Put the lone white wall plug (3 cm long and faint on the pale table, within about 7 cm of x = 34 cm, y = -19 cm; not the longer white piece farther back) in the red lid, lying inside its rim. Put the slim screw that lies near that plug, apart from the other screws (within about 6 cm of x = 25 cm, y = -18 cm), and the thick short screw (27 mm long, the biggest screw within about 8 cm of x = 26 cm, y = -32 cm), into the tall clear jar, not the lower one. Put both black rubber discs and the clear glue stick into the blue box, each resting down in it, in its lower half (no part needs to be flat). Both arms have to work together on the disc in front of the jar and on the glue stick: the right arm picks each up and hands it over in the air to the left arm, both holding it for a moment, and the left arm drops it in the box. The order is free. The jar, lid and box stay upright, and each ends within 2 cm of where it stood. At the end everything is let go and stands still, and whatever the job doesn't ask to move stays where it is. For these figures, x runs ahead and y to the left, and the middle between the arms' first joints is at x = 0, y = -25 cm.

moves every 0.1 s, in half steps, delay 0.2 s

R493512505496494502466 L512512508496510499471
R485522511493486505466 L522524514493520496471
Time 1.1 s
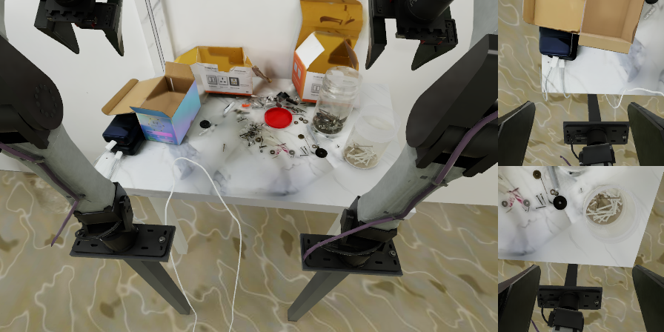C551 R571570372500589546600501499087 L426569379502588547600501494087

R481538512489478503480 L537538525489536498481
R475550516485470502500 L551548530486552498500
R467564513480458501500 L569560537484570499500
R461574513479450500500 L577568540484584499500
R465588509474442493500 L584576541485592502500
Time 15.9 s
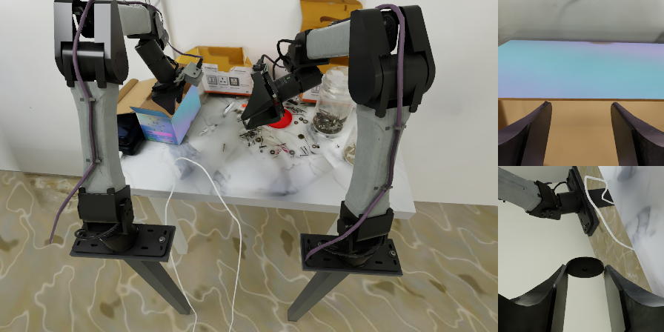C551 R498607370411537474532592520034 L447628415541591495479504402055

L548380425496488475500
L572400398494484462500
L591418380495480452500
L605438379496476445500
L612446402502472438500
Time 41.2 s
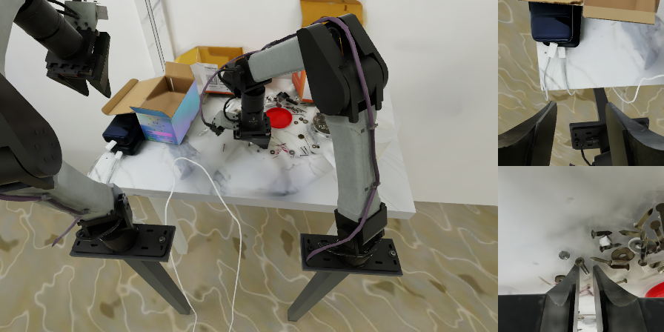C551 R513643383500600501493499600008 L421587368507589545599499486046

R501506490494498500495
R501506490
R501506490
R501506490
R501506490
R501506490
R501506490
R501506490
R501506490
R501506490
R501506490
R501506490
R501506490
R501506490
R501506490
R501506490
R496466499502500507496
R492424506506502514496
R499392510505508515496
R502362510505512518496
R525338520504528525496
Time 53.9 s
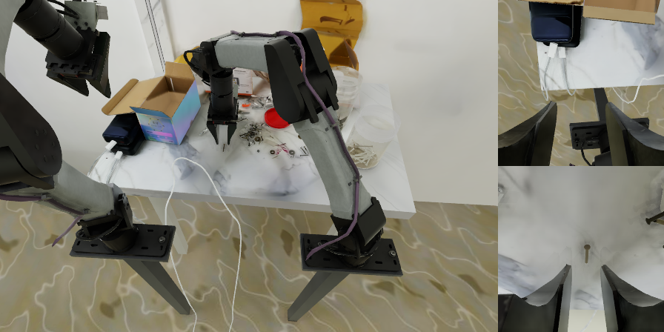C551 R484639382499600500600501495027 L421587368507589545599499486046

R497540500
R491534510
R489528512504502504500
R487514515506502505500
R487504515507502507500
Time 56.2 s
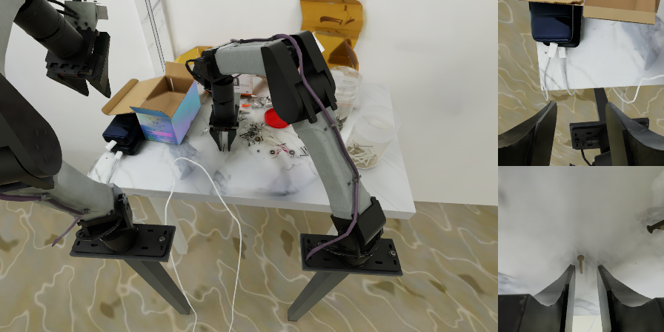C551 R485643380501600497600499492016 L421587368507589545599499486046

R492504512506500503493
R489504512506498505495
R488504511506498505500
R488504511506498505500
R488506511506498505500
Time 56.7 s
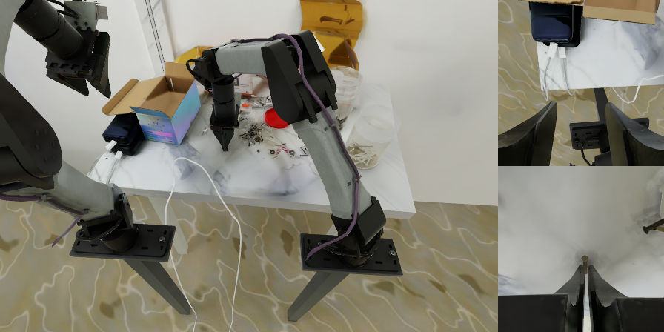C551 R485643380502600497600498492003 L421587368507589545599499486046

R488504511506498505497
R488504511506498505497
R488504511506498505497
R488504511506498505497
R488506511506498505497
R489504509504498504497
R491504508504498504497
R492504509504498504497
R492504509504498504497
R492504509504498504497
R491504508504498504497
R491504508504498504497
R491504508504498504497
R491504508504498504497
R492504509504498504497
R490458518512500508497
R489412528519500512497
R505382531522500509497
R519352536525500509497
R557330541526504504497
R593326537523508499497
R627338536521510495497
R641352535522510490497
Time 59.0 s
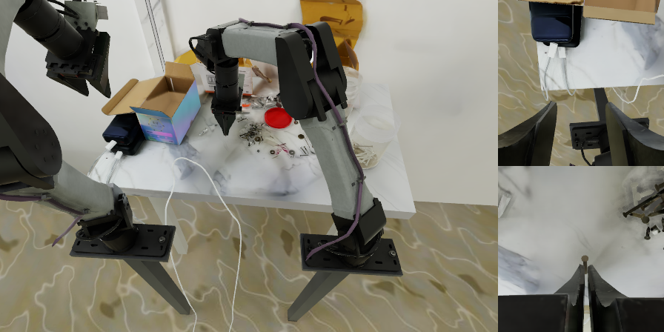C551 R490627388498600509599503487003 L421587368507589545599499486046

R646360529523508489497
R643364526523506489497
R640362529531506490497
R639360533535506491497
R643368529536506490497
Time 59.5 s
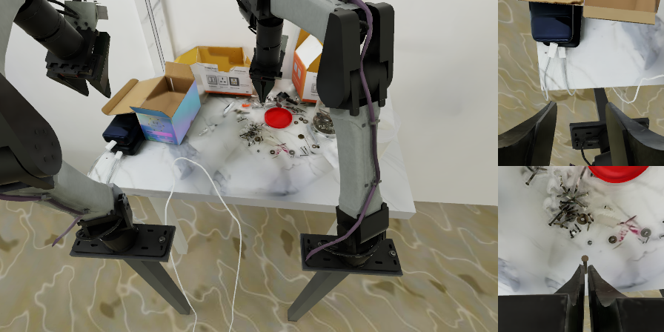C551 R517607398505598521597501474003 L421587368507589545599499486046

R646376526538506488497
R649390523536506487497
R652402526537506485497
R639426533535502488497
R625448540535500491497
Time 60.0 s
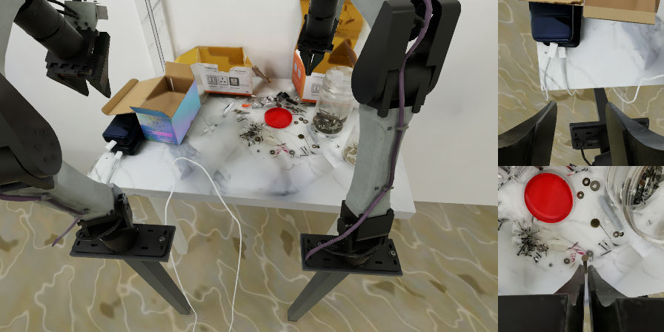C551 R547591404514592536593500463003 L421587368507589545599499486046

R590482543532496494497
R559504539528492496497
R525502535527488497497
R505490537530488500497
R498470533530488500497
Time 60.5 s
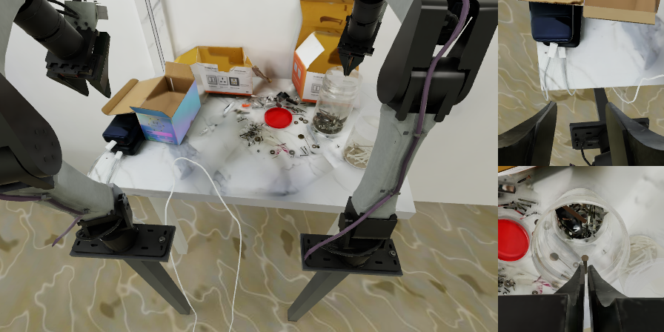C551 R567598407521590539590497458003 L421587368507589545599499486046

R493458529528490501497
R493474529518492500497
R492500527507494501497
R491500522506494500497
R494498519506494500497
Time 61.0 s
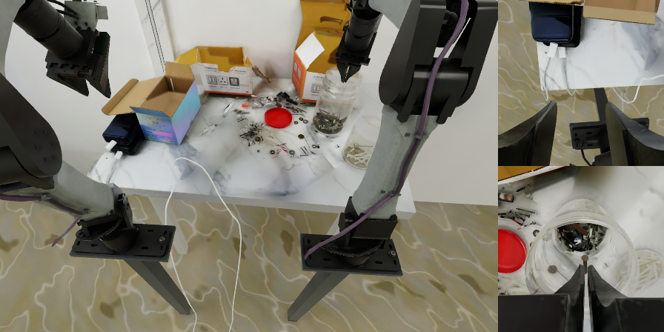C551 R567602410520588543591499459003 L421587368507589545599499486046

R495492517507494501497
R495488517507494501497
R495486517507494501497
R494488516507494501497
R494488516507494501497
R494486516507494501497
R495486517507494501497
R495486517507494501497
R494486516507494501497
R494486516507494501497
R495486517507494501497
R495486517507494501525
R494486516507494501525
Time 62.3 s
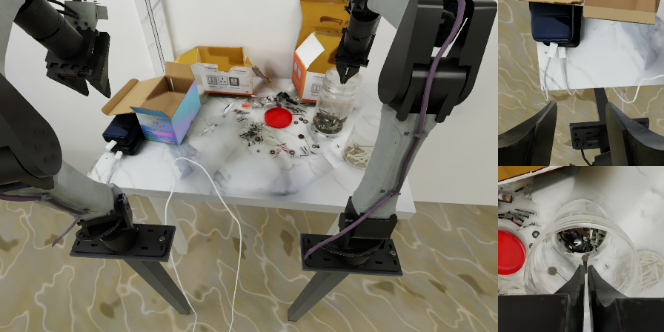C551 R567603410520589542591498459003 L421587368507589545599499486046

R494486516508494500519
R494486516508494500500
R495486517507494501500
R495486517507494501500
R494486516507494501500
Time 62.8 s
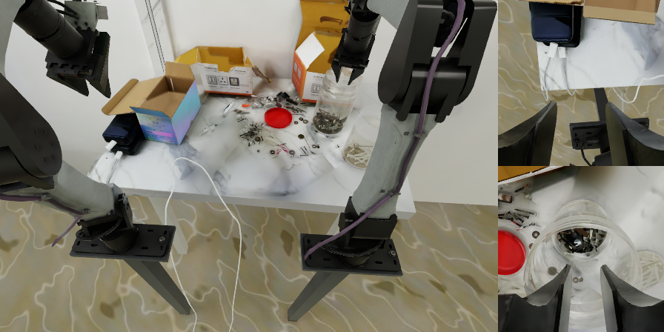C551 R567604410520589542591498459027 L421587368507589545599499486046

R492470517506492500500
R491456516507492498500
R486396498512488495500
R480344471516484491500
R447378431506464481500
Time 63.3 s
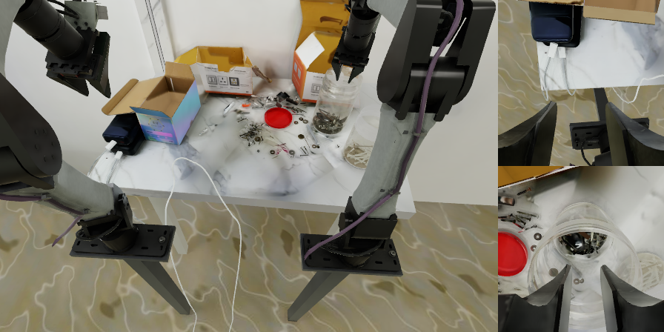C551 R567601411520588543591499459027 L421587368507589545599499486046

R421430394496446475500
R408496375480430466500
R416538384474422460500
R438584428481422464500
R455612463490422472500
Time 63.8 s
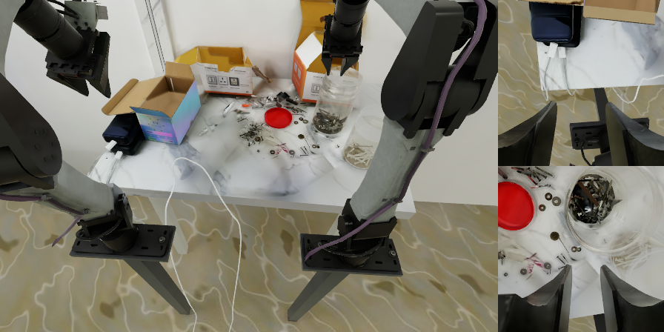C551 R551594395517589543599485491027 L421587368507589545599499486046

R490610505507430480500
R509594538522434487500
R513590552522442496500
R510596558517448502500
R500570559517462505500
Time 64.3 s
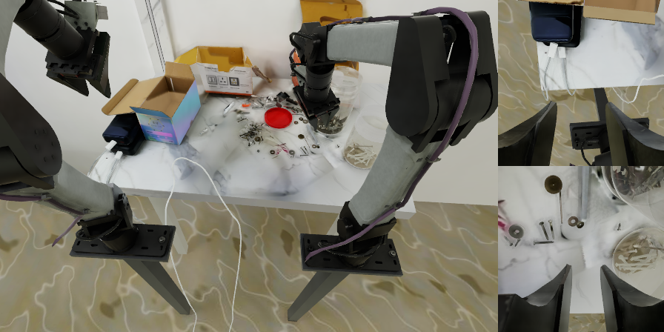C551 R551627382516593532590473534027 L421587368507589545599499486046

R492554554517470505500
R486524546517478505500
R485504543516484506500
R487486539517490505500
R489478530514494502500
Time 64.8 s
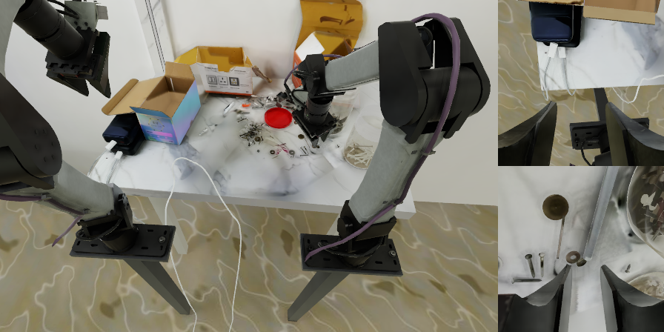C551 R553639386512592537585472545027 L421587368507589545599499486046

R491476525511494502500
R491478522511494502500
R494478522511494502500
R493478520511494502500
R493478520510494501500
R493476520510494501500
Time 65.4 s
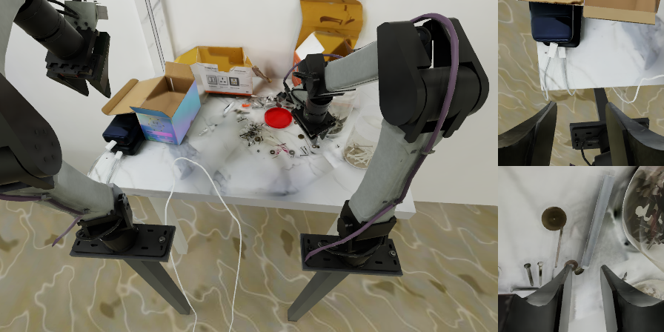C551 R552640387511592538585471545027 L421587368507589545599499486046

R494476522511494502500
R494476522511494502500
R494476522510494501500
R491476522510494501500
R493476520510494501500
R494476522510494501500
R494476522510496501500
R496488523510494498500
R496502526510494495500
R496512526510494495500
R496522523510494495500
R494520519508494497500
R492530512504494498500
R492532503500494500500
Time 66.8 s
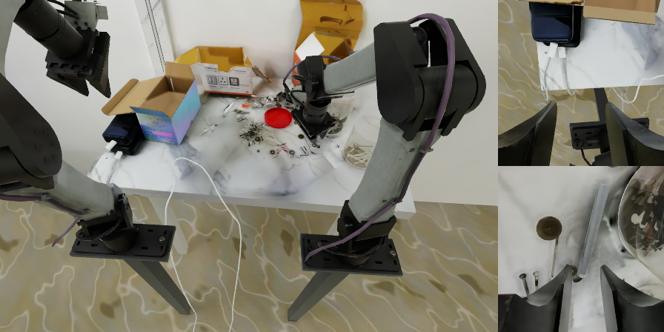C551 R553641390513589543584467543027 L421587368507589545599499486046

R492532500497494500500
R491524498497494500500
R490518493496494502500
R491518489493492502500
R491518489493492502500
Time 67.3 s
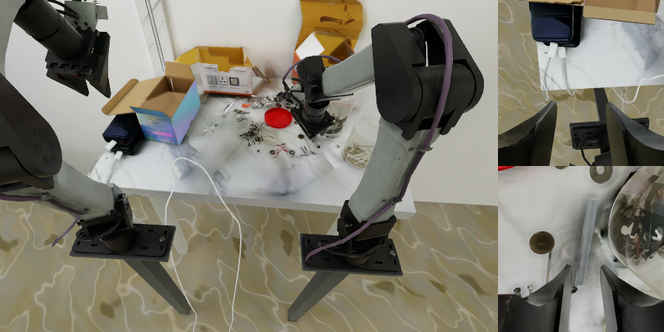C551 R553641392514587547584464541027 L421587368507589545599499486046

R489518488493492502500
R489518488493494502500
R491518486492494503500
R489518488492494503500
R489518488492492503500
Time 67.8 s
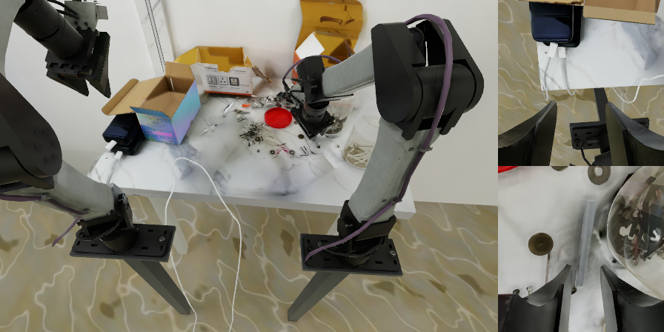C551 R553641393515587547584463541027 L421587368507589545599499486046

R489518488492492503500
R489518488492492503500
R489518488492494503500
R489518485490494502500
R489518485492494503500
R489518485492494503500
R488522487492494503494
R488524487492492503494
R489524485492494503489
R489524485490494502489
R491522486490494502490
R491522486490494502493
R489522485489492503494
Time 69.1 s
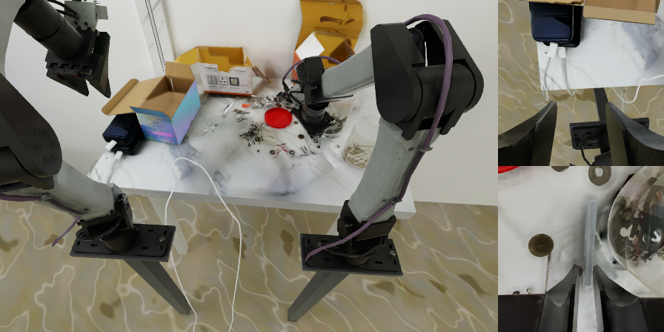C551 R553641393515586548583463541010 L421587368507589545599499486046

R488522484489492503495
R488522484490492505495
R488522484488492505495
R488522484488492505504
R486522482489492506500
R486522482489492506500
R486522482489492506500
R486522482488492505500
R488522484488492505500
R486522482488492505500
R488522484489492506500
R486522482489492506500
R486522482489492506500
R485522484488492505500
R486522474488492505500
R487524467488492505500
R485524460488492505500
R485524454488492505500
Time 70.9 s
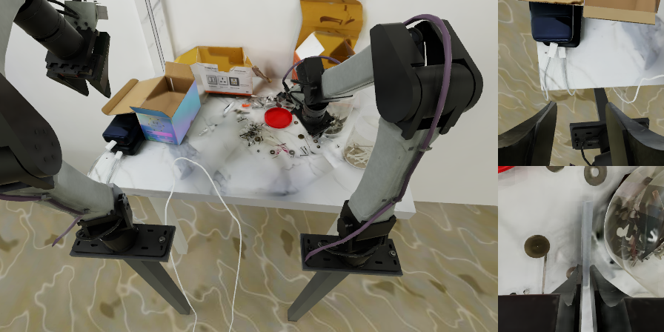C551 R554641393516586548583462540007 L421587368507589545599499486046

R483522456488492505500
R483522453485492505500
R483522456482492505500
R485522457482494505500
R484522458482494505500
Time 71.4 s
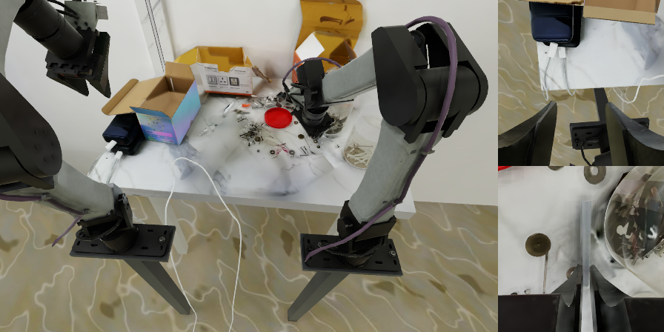C551 R554641392516584552583460539007 L421587368507589545599499486046

R484522458482494505500
R484522458482494505500
R484522458482494505500
R484522458482494505500
R485522460482494505500
R487520461481494507500
R487522461481494507500
R485522460481494507500
R485522460481494507500
R487520461482494505500
R487520461482494505500
R487522461481494507500
R487522461481494507500
R485520460481494507500
R500500500500500500500
hold
hold
R498502496
R498502496
R498502496
R498502496
R498502496
R498502496
R498502496
R498502496
R497502497
R497502497
R497502497
hold
R497502497
R497502497
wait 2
R494490495504500501500
R490478491511502502500
R491480486511502502500
R494482489509502502500
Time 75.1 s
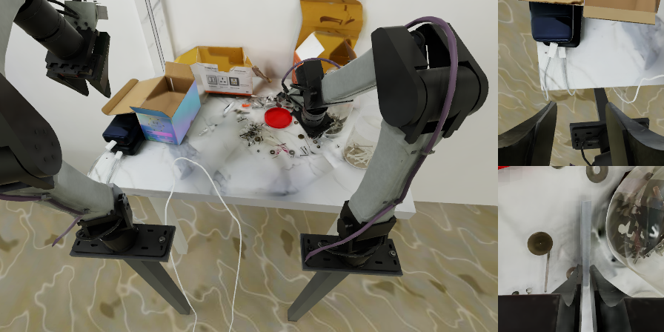C551 R553641391517584552583459539007 L421587368507589545599499486046

R498496496501502501500
R503510497497500500500
R503510497
R501508499
R503508497
R503508497
R503508497
R503508497
R503508497
R503508497
R503508497
R503508497
R503508497
R503508497
R503508497
R495470506504500504500 L516506503497500495492
R487432515512500511500 L532512507494500489492
R476404508509500516500 L563518511490496481489
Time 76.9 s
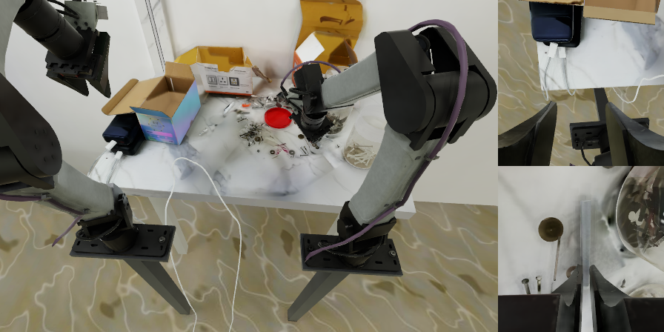C551 R552641389516584552583460539007 L421587368507589545599499486043

R466378505508502521500 L589524515488494471493
R432362495506508541500 L623528513482488460500
R400364477500514559500 L645532515480482450500
R375378450493518577500 L667534518480480444500
R363388434486522587500 L675532517481478440500
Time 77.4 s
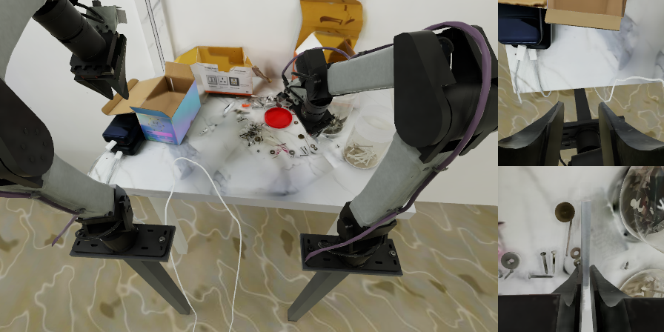C551 R545629385504588547589476539006 L437590369518591538598485489032

R357394429484522593500 L678528520481476437500
R350390433484524596500 L680522524482478436500
R350384443488522594500 L674518524484480437500
R354382447490520593500 L668512525488482438500
R373392456492516581500 L646510523491484447500
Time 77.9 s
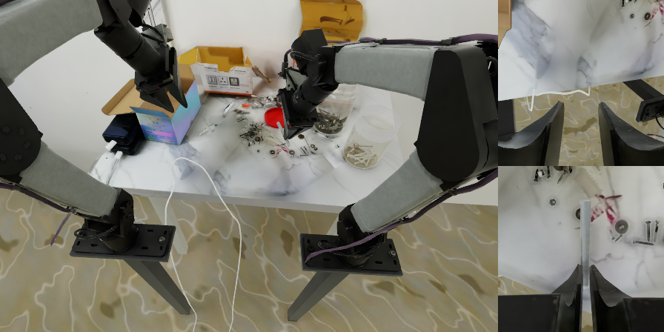C551 R521618370465587535593527525006 L468598371541586529590456502032

R388396472497514575500 L630508523495488452500
R409402494506512562504 L596510524499488465500
R424406504513508552500 L571514526503490476500
R500500500500500500500 L500500500500500500500
R500500500500500500500 L500500500500500500500
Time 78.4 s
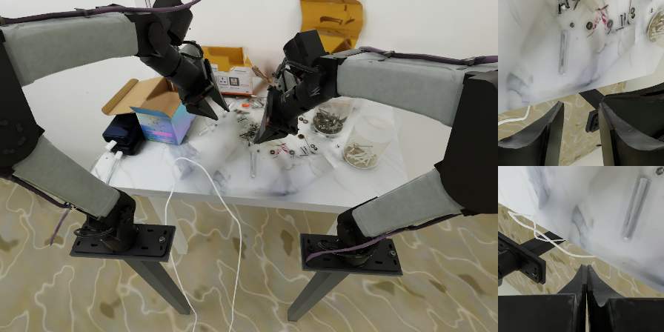C551 R504611359440576527580560508000 L488603373555578530579439512032

R504500501 L498498496
R499482507509500502500 L503496497
R495468517514500505500 L503496497
R495466520516500506500 L503496497
R495466520516500506500 L503496497
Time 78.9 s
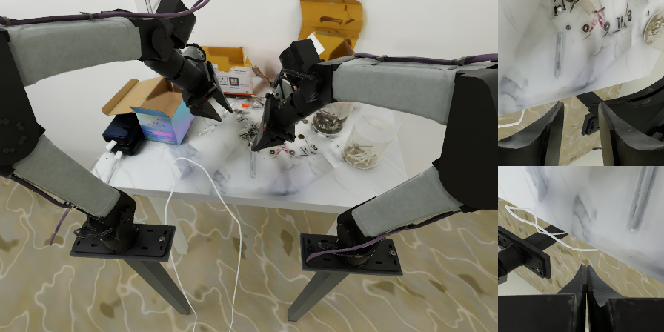C551 R504615357442578522581559505000 L488604373555578530579440512032

R495466520516500506500 L504496498
R494466519516500506500 L501496499
R494466519516500506500 L501496499
R494466519514500505500 L501496499
R494466519514500505500 L501496499
R494466519514500505500 L501496499
R494466519514500505500 L501496499
R494466519514500505500 L503496497
R494468519514500505500 L501496499
R495470517514500505500 L501496499
R496476513513500504500 L501496499
R498482511510500504500 L501496499
R498484511509500502500 L501496499
R498486511509500502500 L501496499
R498486511509500502500 L501496499
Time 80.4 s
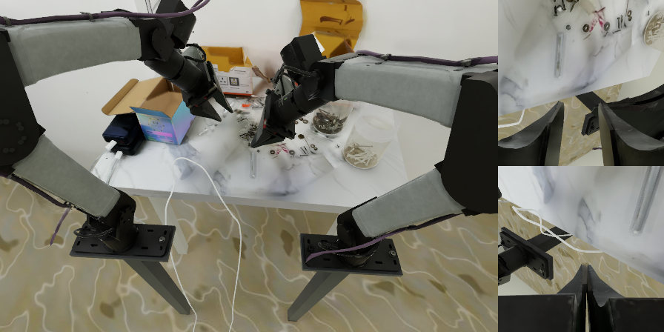C551 R504613357441577524580559506000 L488604373555578530579440512032

R498486511509500502500 L501496499
R498486511509500502500 L501496499
R498486511509500502500 L501496499
R498486511509500502500
R498488511507500501500
R498490511507500501500
R498496509
R499498504
R499500504
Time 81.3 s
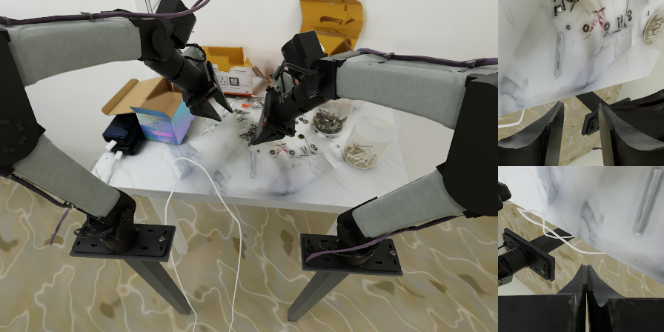C551 R504611358440576526580560507000 L488604373555578530579440512032

R499500504
R499500504
R499500504
R499500504
R499500504
R499500504
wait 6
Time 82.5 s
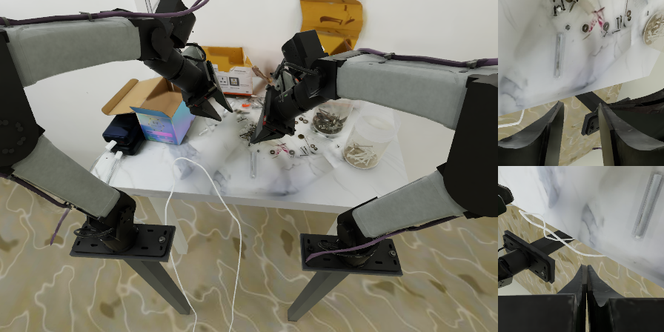C551 R503611359440575527580560508000 L488604373555578530579439512032

hold
R507514507495500490530
R516528515493498481530
R528558520484496464520
R542594516472496448500
R556624507460500434500
R562636499455504427500
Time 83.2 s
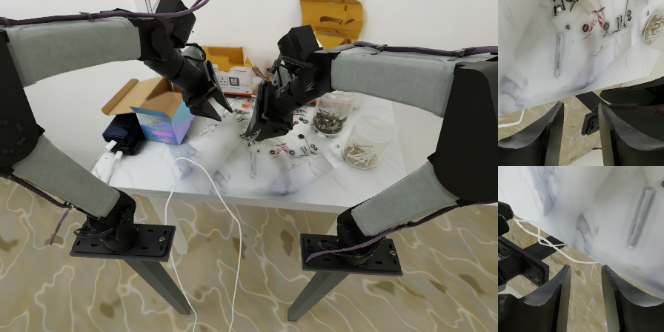C551 R504615365448581526585552510029 L488604373555578530579440512032

R535602494462508431500
R502566489470510435500
R482544490482510451500
R487546494488514465500
R520560472483516471500
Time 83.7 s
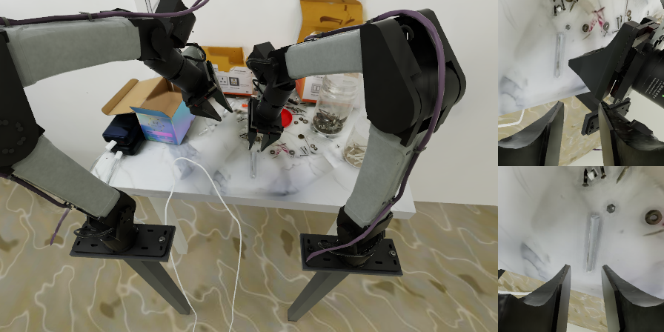C551 R503630371478596516598522505029 L488604373555578530579439512032

R535566458479514476500
R532544459481510483500
R529530459481508488500
R523524462482506490500
R522524463482506490500
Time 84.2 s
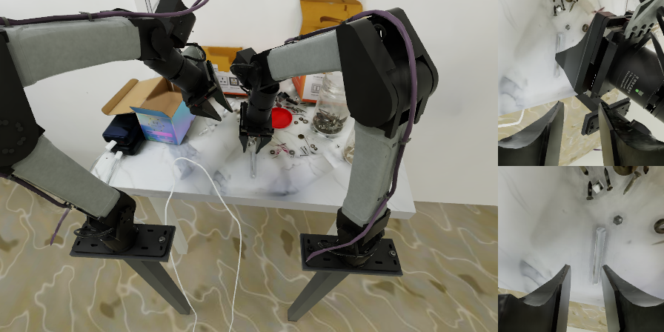C551 R503634371485598515599515501029 L488604373555578530579439512032

R521524465482506490500
R522524466482506490500
R522524466482506490500
R519524466482506490500
R519524466482506490500
R519522466484506491500
R521524468484506491500
R519524466482506490500
R519524466482506490500
R521524465482506490500
R521524468484506491500
R500500500500500500500
hold
R503502497
R505502494
R505502491
R507502490
R507502490
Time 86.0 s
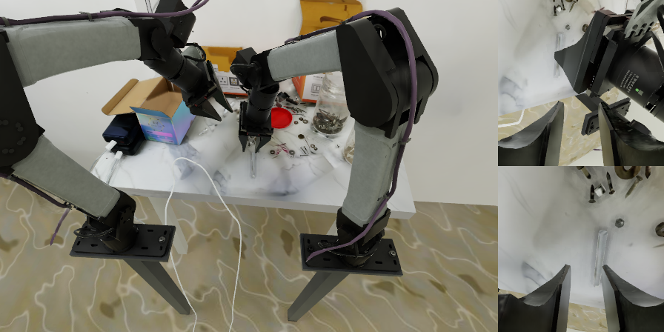C551 R503634372484597516599516501029 L488604373555578530579439512032

R507502490
R507502490
R507502490
R507502490
R507502490
R505502491
R505502494
R505502494
R505502494
R504502493
R504502493
R504502493
R504502493
R505502494
R504502496
R503502497
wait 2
R507506490493502496500
R512512484490502493500
R516520476487504491500
